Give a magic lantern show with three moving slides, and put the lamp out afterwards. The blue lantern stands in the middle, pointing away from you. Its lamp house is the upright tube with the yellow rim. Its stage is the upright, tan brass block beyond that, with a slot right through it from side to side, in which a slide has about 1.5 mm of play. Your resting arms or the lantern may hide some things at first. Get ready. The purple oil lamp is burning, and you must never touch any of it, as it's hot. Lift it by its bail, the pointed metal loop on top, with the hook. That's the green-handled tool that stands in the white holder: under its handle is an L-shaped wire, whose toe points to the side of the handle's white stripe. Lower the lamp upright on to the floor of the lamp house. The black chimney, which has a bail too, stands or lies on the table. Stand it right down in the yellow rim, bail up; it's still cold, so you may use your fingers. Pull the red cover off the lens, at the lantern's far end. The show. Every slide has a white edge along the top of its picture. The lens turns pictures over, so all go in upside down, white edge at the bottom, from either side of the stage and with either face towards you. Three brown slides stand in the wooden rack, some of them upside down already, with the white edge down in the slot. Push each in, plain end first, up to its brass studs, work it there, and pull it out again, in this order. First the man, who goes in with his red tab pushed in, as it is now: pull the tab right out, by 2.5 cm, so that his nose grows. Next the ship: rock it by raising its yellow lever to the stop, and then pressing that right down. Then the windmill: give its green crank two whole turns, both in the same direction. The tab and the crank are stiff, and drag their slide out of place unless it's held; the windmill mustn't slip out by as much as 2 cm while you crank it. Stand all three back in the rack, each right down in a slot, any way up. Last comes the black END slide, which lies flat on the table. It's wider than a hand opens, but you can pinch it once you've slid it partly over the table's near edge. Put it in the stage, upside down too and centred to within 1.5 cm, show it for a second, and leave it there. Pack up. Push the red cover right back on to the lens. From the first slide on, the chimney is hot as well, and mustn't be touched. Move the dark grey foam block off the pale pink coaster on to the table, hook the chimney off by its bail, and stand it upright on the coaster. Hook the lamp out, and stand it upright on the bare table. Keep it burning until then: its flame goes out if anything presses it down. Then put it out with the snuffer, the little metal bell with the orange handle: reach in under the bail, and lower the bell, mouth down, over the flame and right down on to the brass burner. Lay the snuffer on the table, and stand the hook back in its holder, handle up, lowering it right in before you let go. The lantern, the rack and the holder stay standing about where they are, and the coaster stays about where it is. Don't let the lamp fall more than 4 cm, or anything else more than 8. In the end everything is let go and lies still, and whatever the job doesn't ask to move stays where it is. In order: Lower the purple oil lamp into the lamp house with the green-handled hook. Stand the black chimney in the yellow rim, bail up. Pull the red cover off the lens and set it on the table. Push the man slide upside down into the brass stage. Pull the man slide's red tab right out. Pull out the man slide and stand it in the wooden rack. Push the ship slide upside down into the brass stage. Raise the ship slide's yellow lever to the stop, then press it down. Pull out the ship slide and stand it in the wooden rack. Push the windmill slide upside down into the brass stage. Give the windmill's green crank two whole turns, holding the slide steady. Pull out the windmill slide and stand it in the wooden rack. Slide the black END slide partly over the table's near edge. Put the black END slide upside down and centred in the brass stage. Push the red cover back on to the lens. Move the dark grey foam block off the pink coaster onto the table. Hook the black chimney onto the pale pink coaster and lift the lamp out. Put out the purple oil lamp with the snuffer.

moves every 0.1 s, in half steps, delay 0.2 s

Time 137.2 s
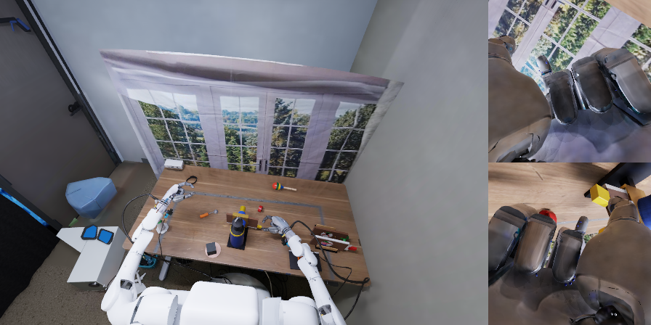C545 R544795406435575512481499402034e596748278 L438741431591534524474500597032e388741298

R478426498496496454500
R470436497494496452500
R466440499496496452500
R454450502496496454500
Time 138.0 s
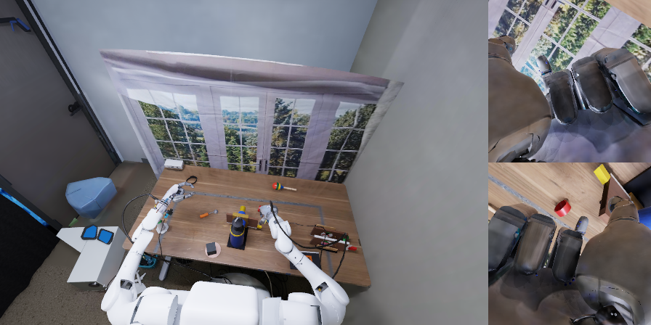C545 R537775405498600501481500402034e599740301 L438741431591534524474500597032e388741298

R452506521496500482500e457480574
R481504514499502490500
R488502505
hold
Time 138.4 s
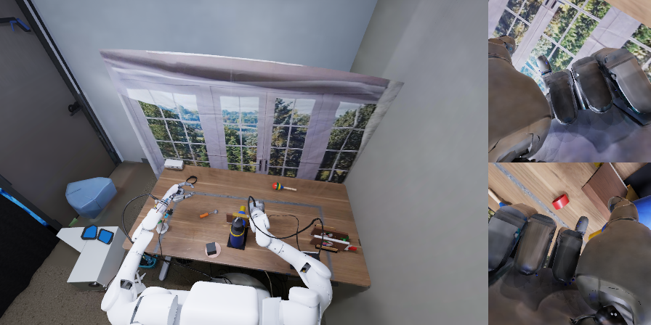C545 R526775409516599497481500402034e588739319 L438741431591534524474500597032e388741298

hold
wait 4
R502514500
R504526500
R506534495
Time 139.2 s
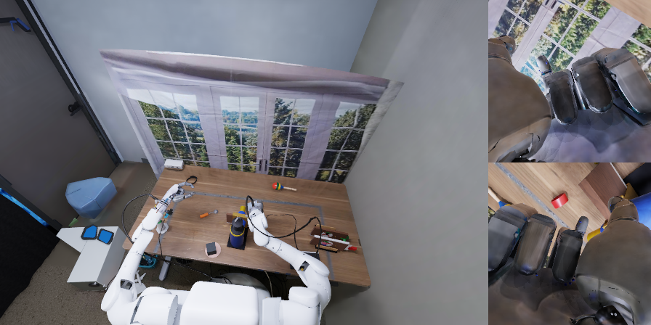C545 R525776409517599497480501402034e587738320 L438741431591534524474500597032e388741298

R505530493
R506524495e512492499
R506520497e512490503
R506516499
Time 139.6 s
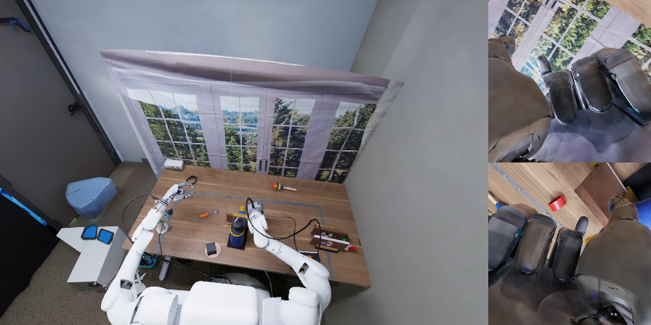C545 R525780409517599497480501402034e587740319 L438741431591534524474500597032e388741298

R506516499
R506518497
R506516497
R504510498500500500465e508492503
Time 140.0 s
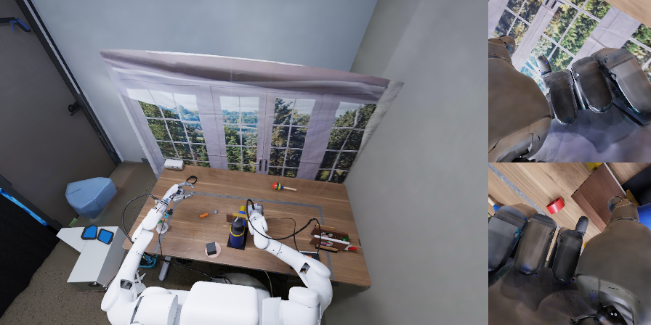C545 R526783409517599498481501402034e588739319 L438741431591534524474500597032e388741298

R504506498500500500465e509490505
R502500500500500500493
R500500498498498500493
R500502498498498500493
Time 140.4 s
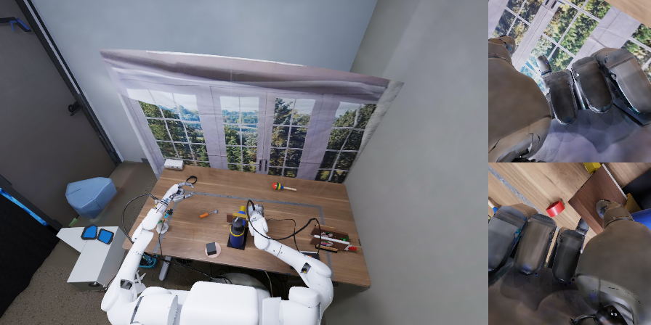C545 R527785409517599498480501402010e589738319 L438741431591534524474500597032e388741298

hold
hold
hold
hold
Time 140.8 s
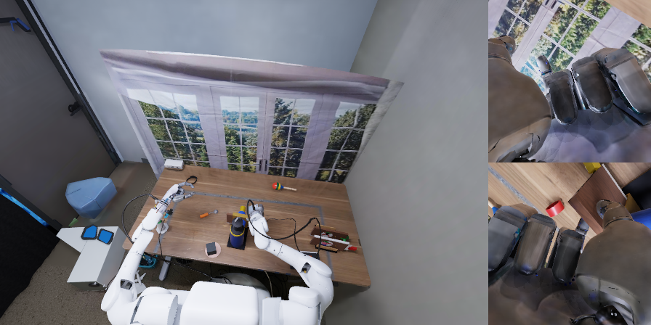C545 R527785409517599497481501402010e590738319 L438741431591534524474500597032e388741298

R518500494
R535500491
R555502489
R563500488
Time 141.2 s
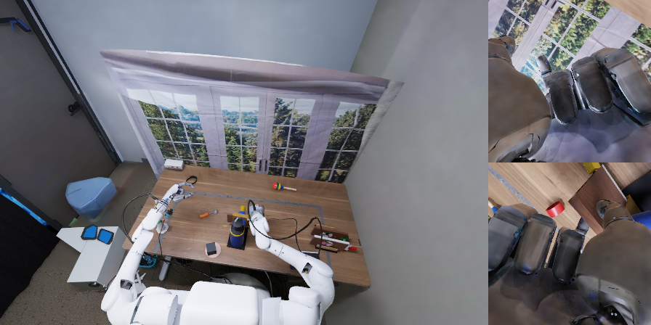C545 R529785409517599497481500402010e592737318 L438741431591534524474500597032e388741298

R569500488
R569498488
R571498489e551466465
R573498489e549462465
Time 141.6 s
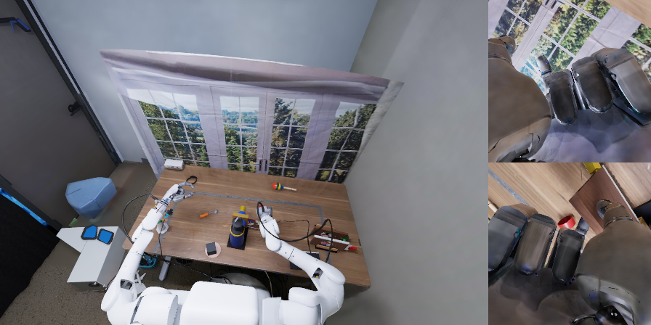C545 R540785406517599497482500402010e601733311 L438741431591534524474500597032e388741298

R572496491
R570494492
R570492494
R572492493
